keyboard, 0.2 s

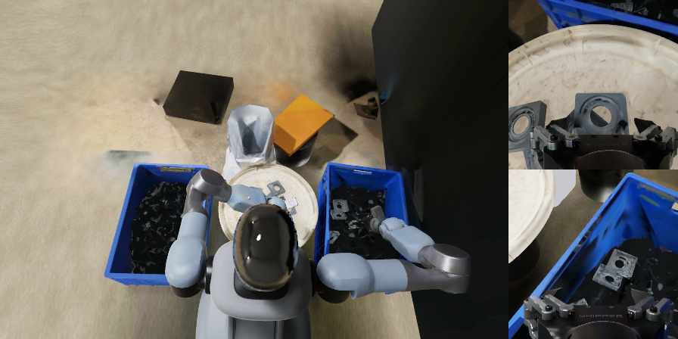R 541 1402 495, -20 87 46, 92 0 40, 97. L 207 1434 554, 30 89 34, 34 23 -91, 96. Camera 1471, 2 87 48, 100 -2 0

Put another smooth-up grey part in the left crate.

R> x1 L> d1 x40
